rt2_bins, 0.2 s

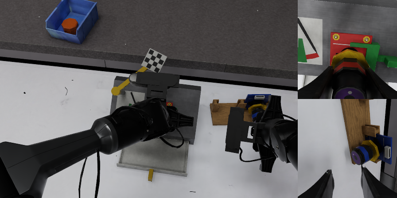R 429 -233 112, 58 1 -82, 82 2 58, 31. L 425 4 115, 57 1 -82, 4 -100 2, 34. Camera 18 -46 758, 57 10 -81, 18 -98 0

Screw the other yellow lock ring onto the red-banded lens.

0 128 128 128 128 128 128 179 128 128 128 128 128 130 255
